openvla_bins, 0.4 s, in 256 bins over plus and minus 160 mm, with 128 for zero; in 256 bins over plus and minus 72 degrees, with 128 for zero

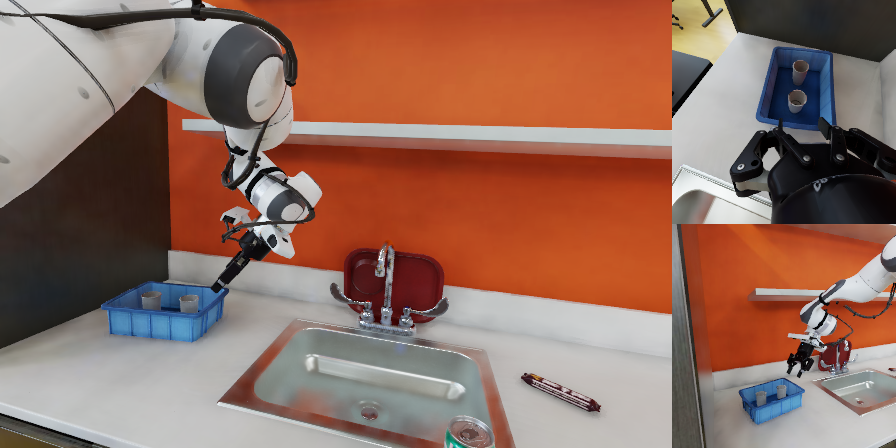R -291 148 858, -69 72 8, -6 -17 98, 66. Camera 414, 5 -99 -16

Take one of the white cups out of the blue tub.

128 127 127 128 127 127 190
